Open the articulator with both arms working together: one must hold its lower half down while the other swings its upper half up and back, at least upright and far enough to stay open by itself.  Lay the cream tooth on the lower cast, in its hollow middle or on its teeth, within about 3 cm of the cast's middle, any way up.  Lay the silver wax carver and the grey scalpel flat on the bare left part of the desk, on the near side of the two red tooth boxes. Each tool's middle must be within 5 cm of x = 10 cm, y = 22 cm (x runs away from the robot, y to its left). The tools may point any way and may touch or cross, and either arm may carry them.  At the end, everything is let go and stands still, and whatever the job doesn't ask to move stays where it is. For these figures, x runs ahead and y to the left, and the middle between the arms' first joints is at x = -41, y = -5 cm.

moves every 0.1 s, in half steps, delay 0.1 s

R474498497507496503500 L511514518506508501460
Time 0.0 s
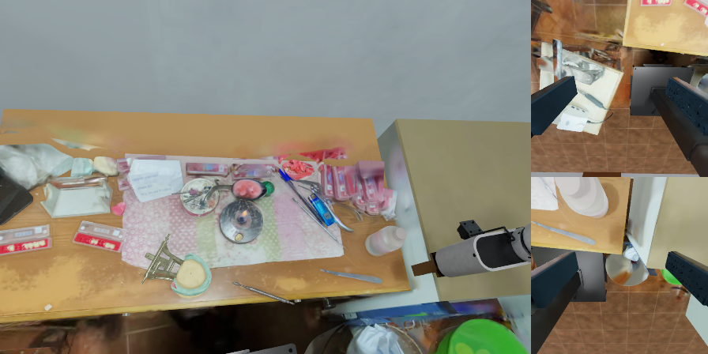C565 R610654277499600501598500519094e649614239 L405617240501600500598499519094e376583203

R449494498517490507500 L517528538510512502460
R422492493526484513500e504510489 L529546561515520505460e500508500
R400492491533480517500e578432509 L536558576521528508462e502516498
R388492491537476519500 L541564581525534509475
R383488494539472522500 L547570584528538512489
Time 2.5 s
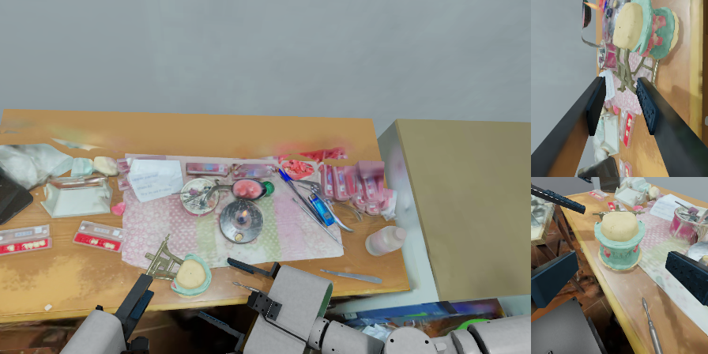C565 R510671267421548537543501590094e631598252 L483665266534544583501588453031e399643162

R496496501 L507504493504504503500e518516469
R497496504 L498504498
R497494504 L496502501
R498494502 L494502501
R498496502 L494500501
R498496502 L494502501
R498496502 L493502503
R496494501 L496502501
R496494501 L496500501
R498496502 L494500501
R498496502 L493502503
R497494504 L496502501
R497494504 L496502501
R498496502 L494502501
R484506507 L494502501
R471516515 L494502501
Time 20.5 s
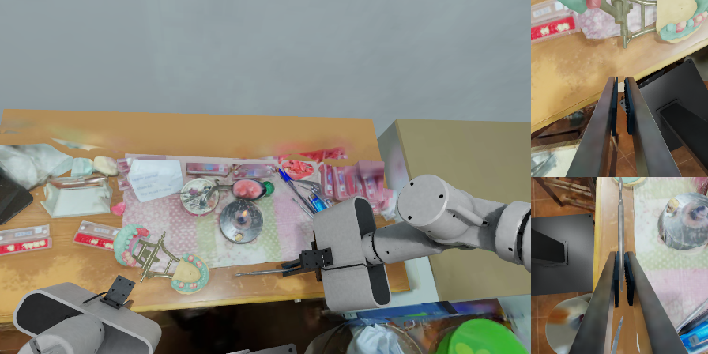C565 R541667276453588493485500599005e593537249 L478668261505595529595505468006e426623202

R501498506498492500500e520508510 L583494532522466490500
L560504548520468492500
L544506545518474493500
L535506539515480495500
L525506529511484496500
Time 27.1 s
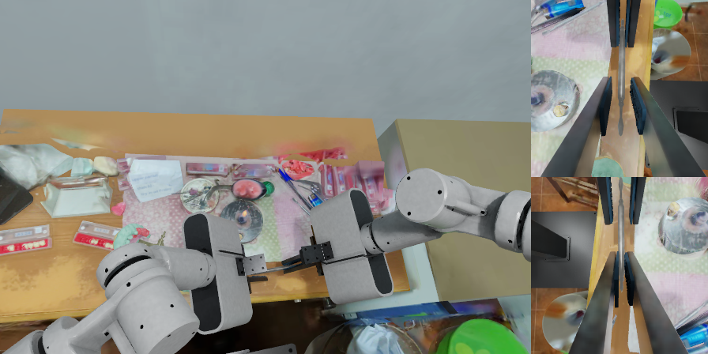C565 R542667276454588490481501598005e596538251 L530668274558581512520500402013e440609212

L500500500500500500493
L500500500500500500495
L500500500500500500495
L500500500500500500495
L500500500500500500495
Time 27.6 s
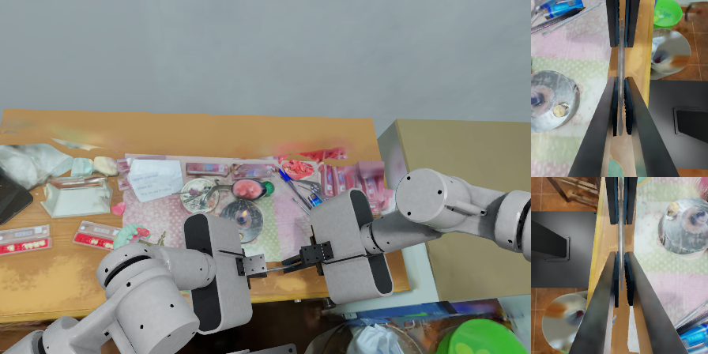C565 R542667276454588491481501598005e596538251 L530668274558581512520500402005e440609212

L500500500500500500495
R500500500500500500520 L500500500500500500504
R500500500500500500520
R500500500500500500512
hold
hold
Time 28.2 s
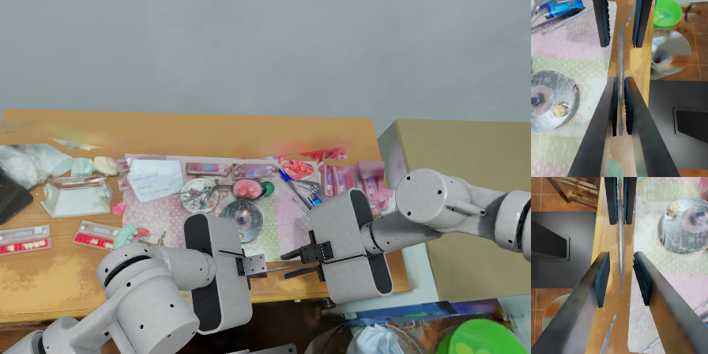C565 R542667276454588491481501598024e599537251 L530668274558581512520500402006e438610212

hold
R518490501 L482498497
R534478504502502500500 L465494493
R563484502501512504500 L437490490
R591496495500518508500 L417488486
R609502496500524510500 L396488482
R621506497500530512500 L384482480
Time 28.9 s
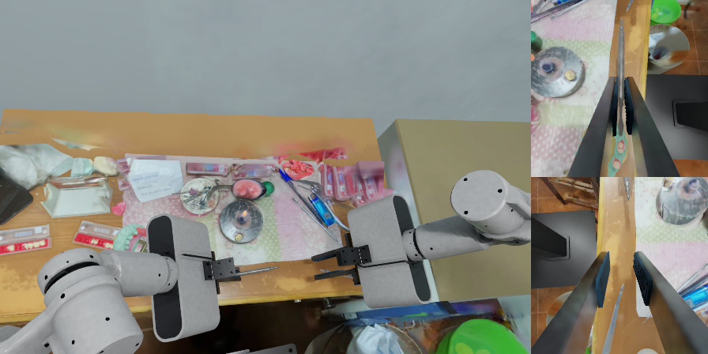C565 R561665275449586496493500600024e617534252 L512665271558581512520500402006e424614209

R611508495500528512500e656514495 L379484481500496502500
R603506495500524510500 L377486481
R582512495500518508500 L378492479
R567520499499514506500 L377498481498496500500
R545524500499508504500 L377502481498494500500
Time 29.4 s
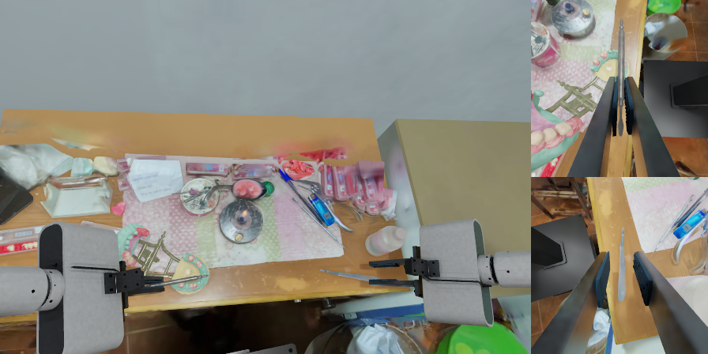C565 R585668274443582507512500599024e647537251 L483661266557581513522500402006e401616202

R524528503 L378504479500494500500
R510518500 L378506479500492500500
R502504498 L380506479500492502500
L384524498500482502500
L390540520500470500500
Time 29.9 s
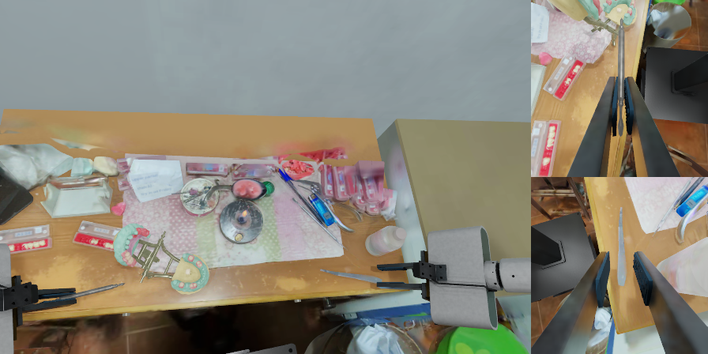C565 R590672274442581508514500599024e653542250 L448663262556581518531500405006e381617187

L413548530498466500500
L430552535498466502500
L450550529500474500500
L466550520500480500500
L482542509500490500500
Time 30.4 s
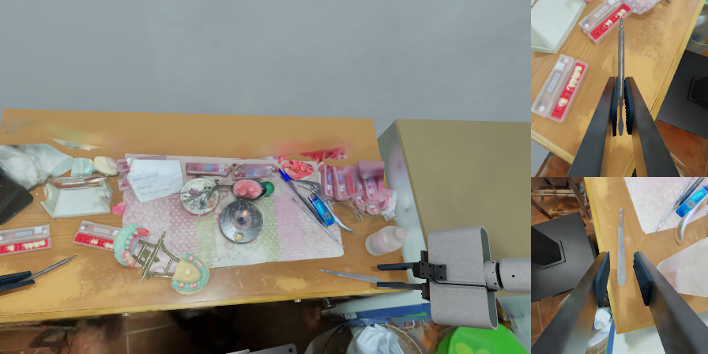C565 R590672274442581508514500599024e653542250 L430677270549581532556499417006e378621178

L496534501
L500522500
L502512500
L502504500
hold
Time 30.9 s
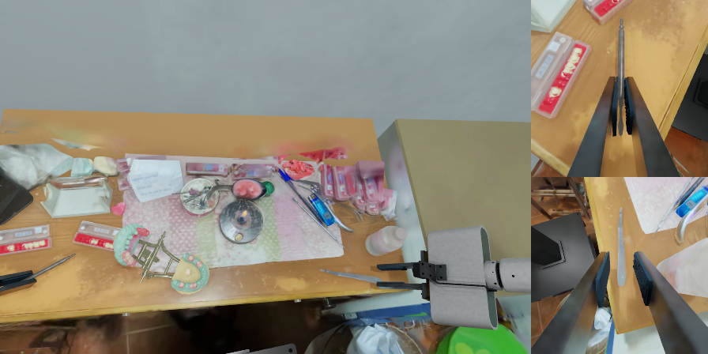C565 R590672274442581508514500599024e653542250 L430682270549581533557499418006e379623177

hold
hold
R498522500500502498500 L500500500500500500514
R496546501500504498500 L500500498500500500514
R496544499 L496484497500500500508
R498536498 L493470497
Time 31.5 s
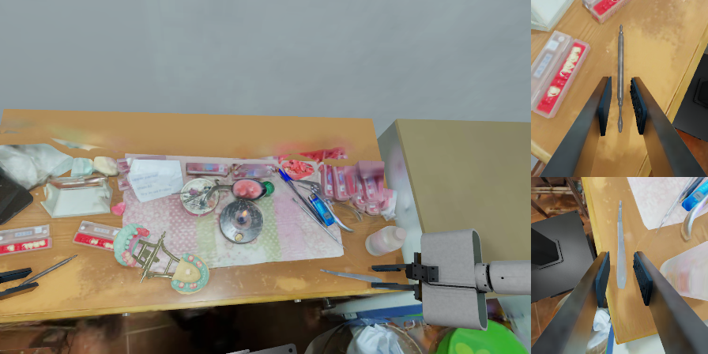C565 R589679274442581509515500599024e653547252 L430681269549581532557499418019e378622177

R500524498 L493460497
R500512498 L494452497
R500508498 L498458498
R500506500 L498468498
L498484500
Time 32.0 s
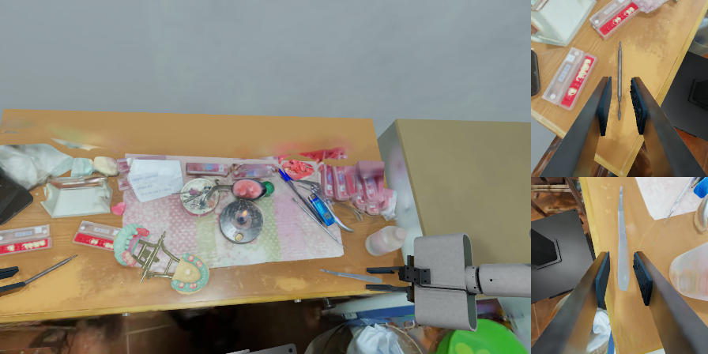C565 R589682274442581509516500599024e653551252 L428671268549581532557499418019e376620177

hold
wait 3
R498502500
hold
hold
hold
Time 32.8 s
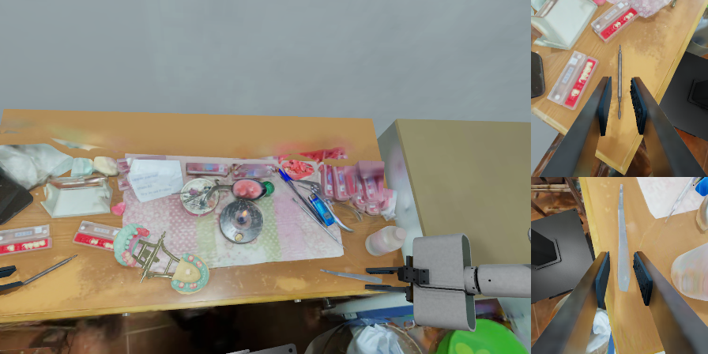C565 R588683274442581509516500599024e653552252 L428670269549581533557499418019e375619177

hold
R500502500500500502495
R500502500500500502495
R500502500500500500494
R500500500500500500494
R502500500498500500494
R502502500498500500494
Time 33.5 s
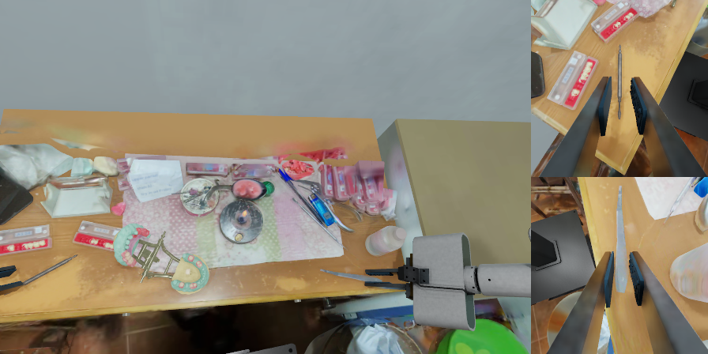C565 R588683274442581509516500599015e653553252 L428670269549581533557499418019e375619177

R500500500500500500494
R500500500500500500495
R500500500500500500507
hold
R498476500500500500504 L521494498500502500505
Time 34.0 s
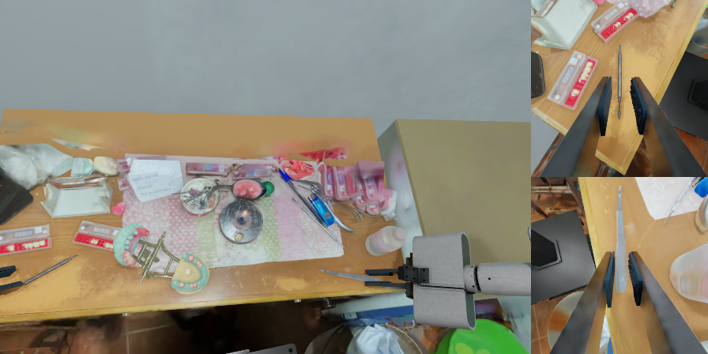C565 R588683274442581508515501599014e651551253 L428670269549581533557499418019e376619178

R496450499 L542490496500506500505
R455446503500490500500 L571482491500510500500
R415454508500482500500 L590476489500512500500
R391466506502476500500 L609472486502516500500
R383476506502472498500 L619470486502516500500
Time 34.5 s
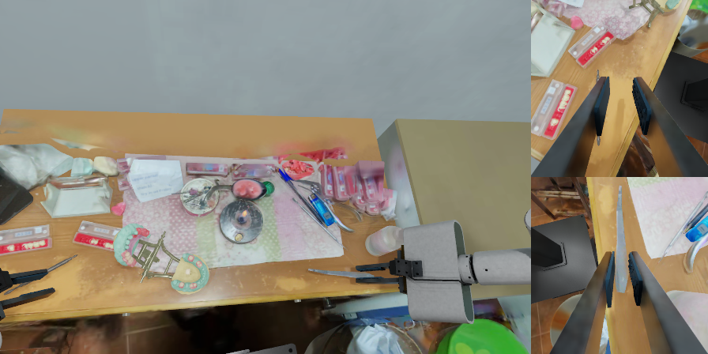C565 R576672275441581503506501600014e641543254 L445666266551581528550499413023e381620183

R393482504500476498500 L621468485500516500500
R402484502500478500500 L621468485500518500500
R418488501500480500500 L624472489500518500500
R433490501500484500500 L623476495500516500500
R451492499500488500500 L622488511502514498500
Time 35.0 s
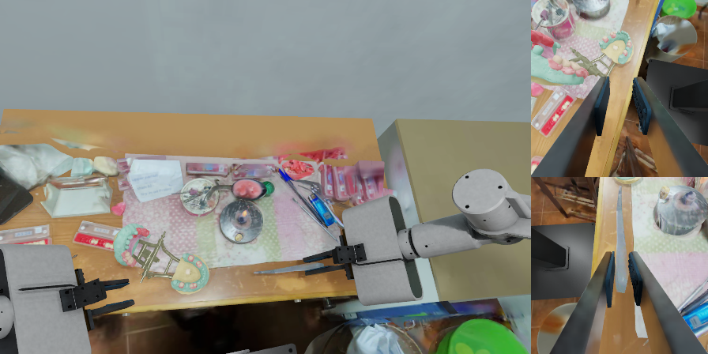C565 R550667277442581492486500599014e618542256 L478658263555581520536499407023e397620196

R463494501500492500500 L624500524502514498500
R482498499 L623504526500512500500
L621502527500512500500
L607504527500510500500
L597502523500510500500
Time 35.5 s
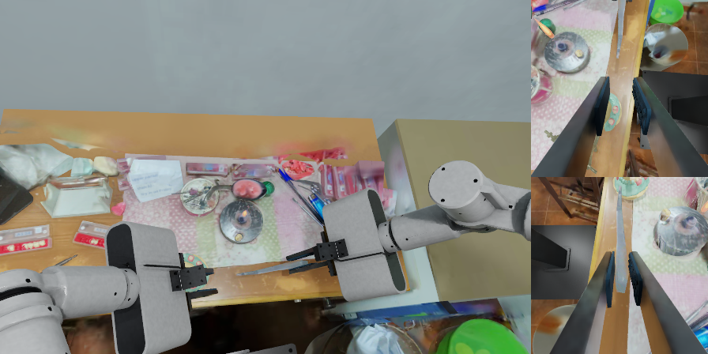C565 R543666277442581489481499598014e611543255 L510659269557581514525499403023e421615209

L584500518500508498500
L570500516500506498500
L551500510
L537498507500504500500
L520498504e512480510
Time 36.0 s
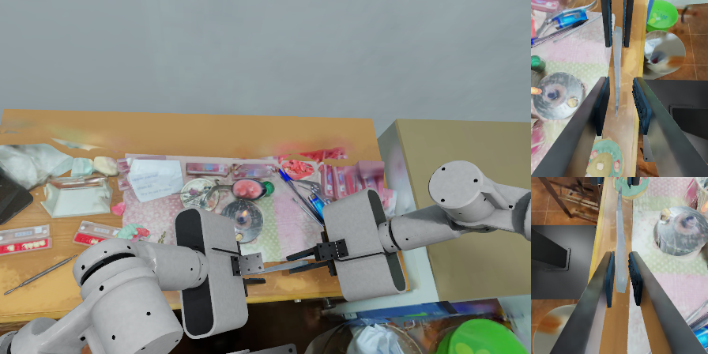C565 R544666277442581489481499598014e611543255 L529660273557581510518499402023e438607214

L506498501e497490506
hold
hold
hold
L503518505500498500500
L504538509500496500500
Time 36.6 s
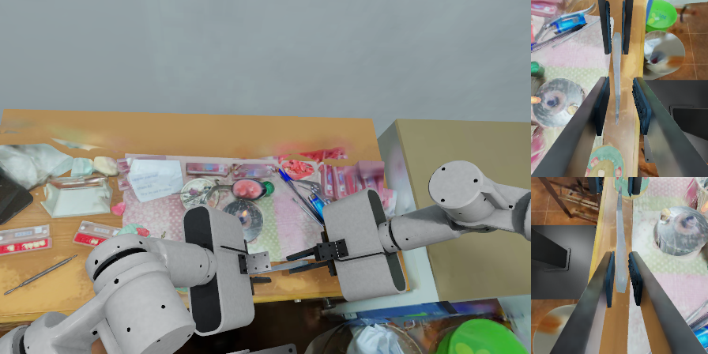C565 R544666277442581489481499598014e611543255 L530660274558581510518500402023e439605214

L503536505
L500532500
L502516500
hold
hold
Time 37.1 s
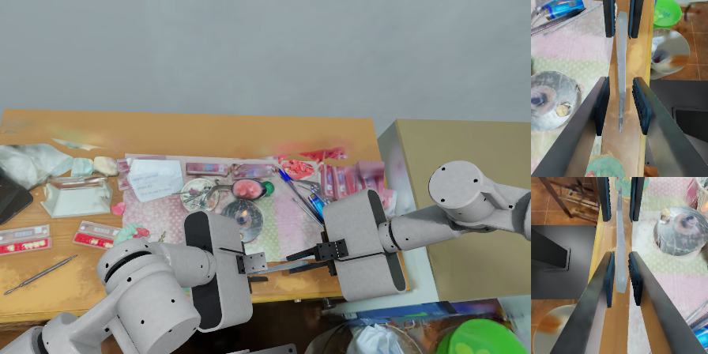C565 R544666277442581489481499598014e611543255 L530667274557581511520499402023e440607213

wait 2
L500500500500500500494
L500500500500500500494
L500500500500500500489
L500500500500500500490
L498500500500500500493
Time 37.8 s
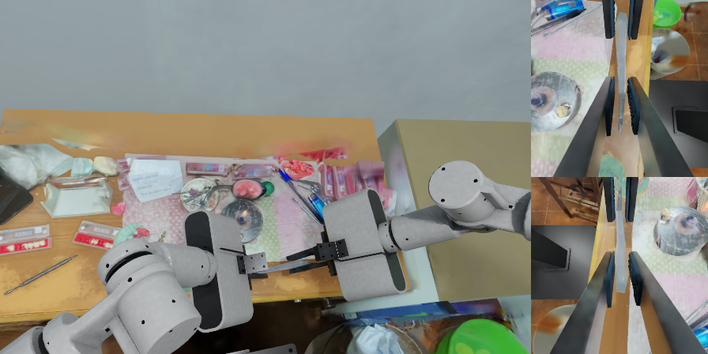C565 R544666277442581489481500598014e611543255 L530667274557581511520499402011e441607213

L498500500500500500495
L500500500500500500495
L500500500500498500495
L500500500500500500504
hold
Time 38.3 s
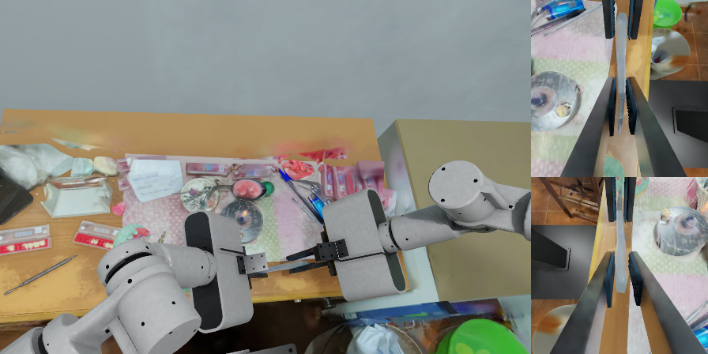C565 R543666277442581489481499598014e611543255 L530667274557581511520499402009e440608213

hold
hold
hold
R500500500500500500514
R500500500500500500514
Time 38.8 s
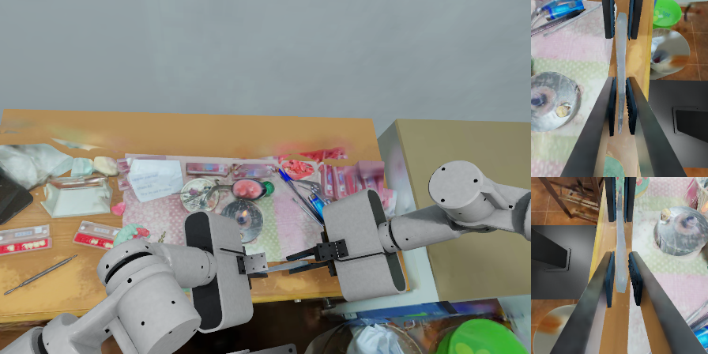C565 R544666277442581489481500598019e611542255 L530667274557581511519500402009e440608213

R500500500500500500508
hold
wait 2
R512488502 L484498497
R524478505 L467496494
R544472504 L441492489
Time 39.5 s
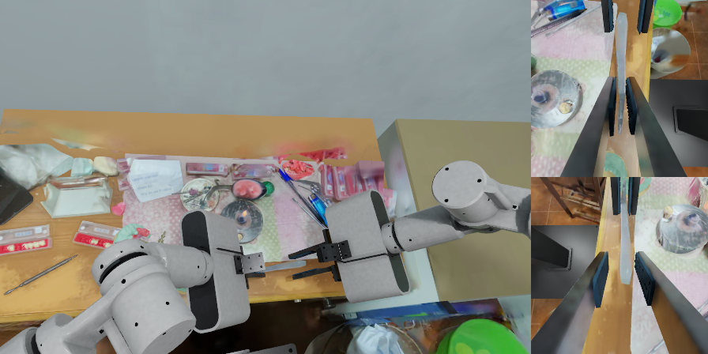C565 R545665277442581489482500598027e613541255 L528666274557581511519500402009e437608213

R560466505 L419490485
R560470505 L399490483
R554476504 L386488480500498500500
R540482502 L382488479
R532486502 L380488479
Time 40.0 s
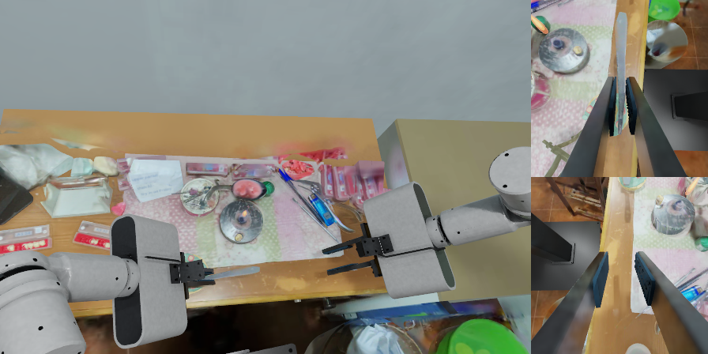C565 R560658278442581489482500598027e623535254 L503663270558581512520500402009e416614208

R516492501 L380494479500496502500
R504498501 L382498479
L382504479500494500500
L382506479500492500500
L380506477500494500500
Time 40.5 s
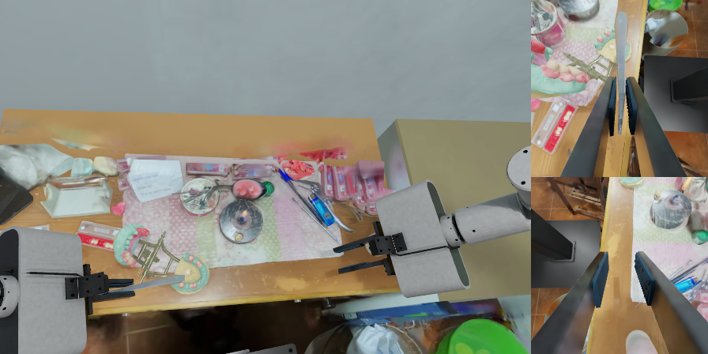C565 R563657278442581489482500598027e625533253 L472662264557581514524500403009e393616197

L382504479500494500500
L386522488498482502500
L395536496498472500500
L418550503500468500500
L435558510500464500500
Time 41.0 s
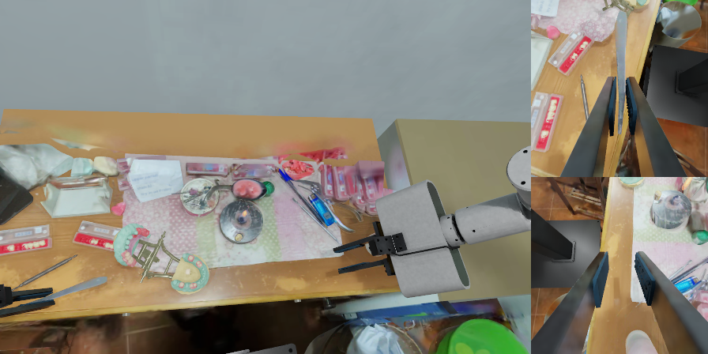C565 R563656278442581489482500598027e625533253 L440669262553581525543500410009e376618180

L455556510500472500500
L469556504500480500500
L483544503500490500500
L498536500
L502520500
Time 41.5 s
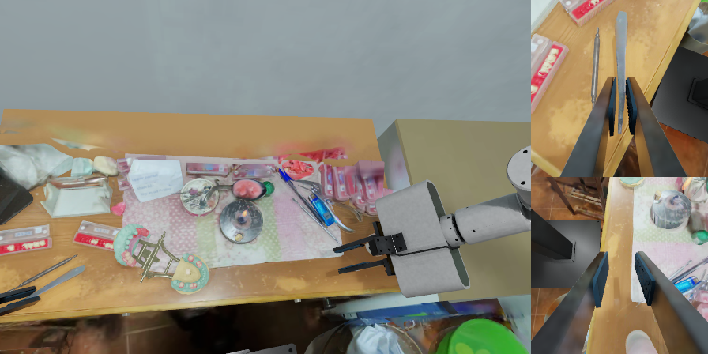C565 R563656278442581489482500598027e625533253 L433681264549581533556500417009e376624171

L502510500
L500506500
hold
hold
hold
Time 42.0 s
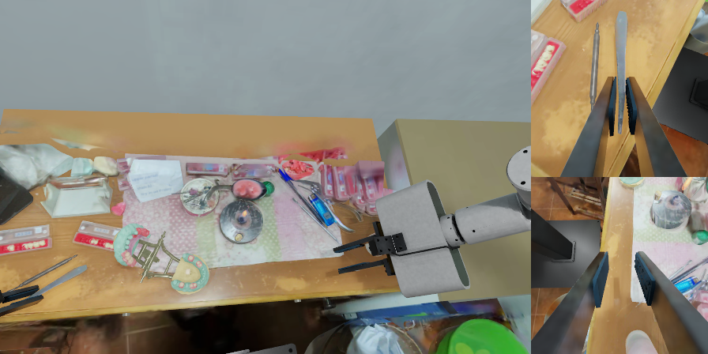C565 R563656278442581489482500598027e625533253 L433682263549581533556499417009e377624171

L500500500500500500514
L500500500500500500510
L500500500500500500505
hold
hold
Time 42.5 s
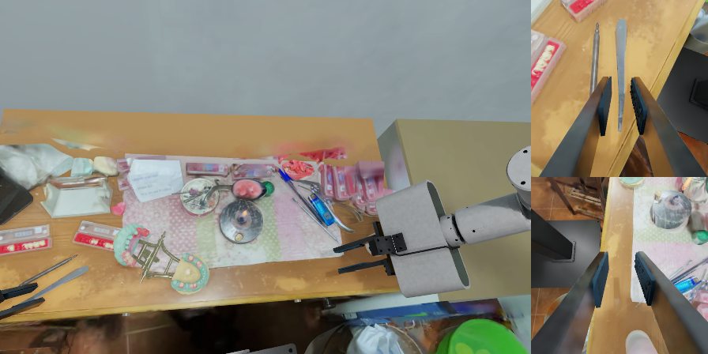C565 R563656278442581489482500598027e625533253 L433682263549581533556499417019e376624171

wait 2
L493480497
L487462493
L461452491
L439446488
L435450490
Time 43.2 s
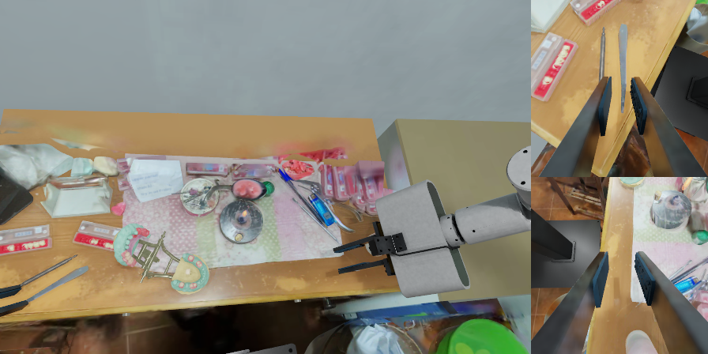C565 R563656278442581489482500598027e625533253 L426673261549581533556499417019e371620170

L441458491
L456468494
L466476496
L484488497
L496498499
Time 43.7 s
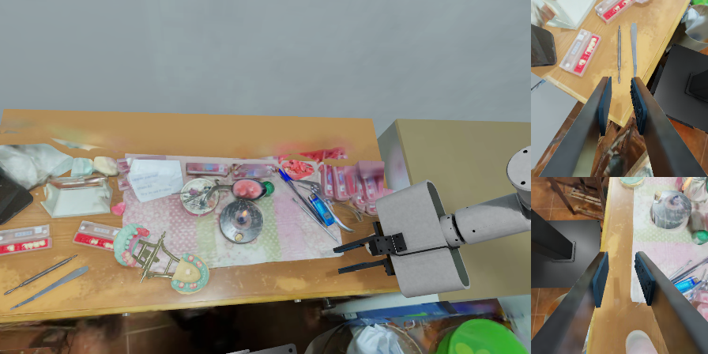C565 R563656278442581489482500598027e625533253 L415665260549580533556500417019e365613167

hold
hold
hold
hold
hold
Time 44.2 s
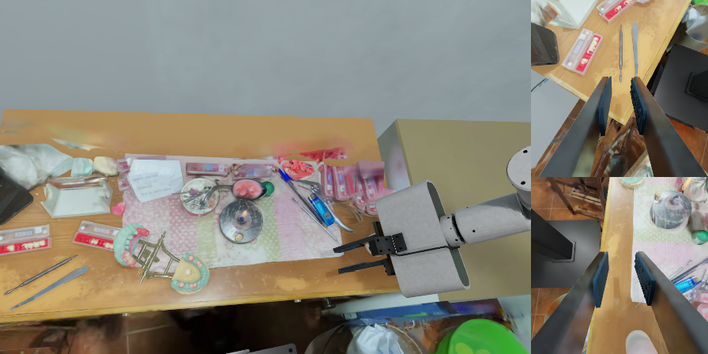C565 R563656278442581489482500598027e625533253 L415665260549580533556500417019e365613167

hold
hold
hold
hold
hold
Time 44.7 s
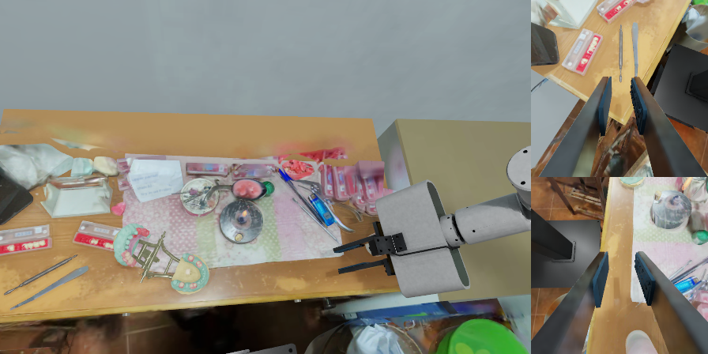C565 R563656278442581489482500598027e625533253 L415665260549580533556500417019e365613167

hold
hold
hold
hold
hold
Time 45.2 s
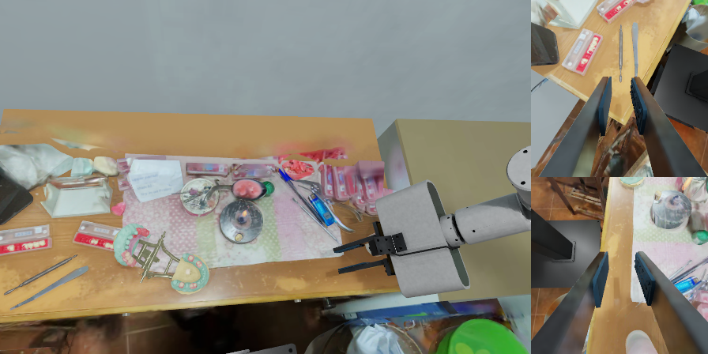C565 R563656278442581489482500598027e625533253 L415665260549580533556500417019e365613167

done
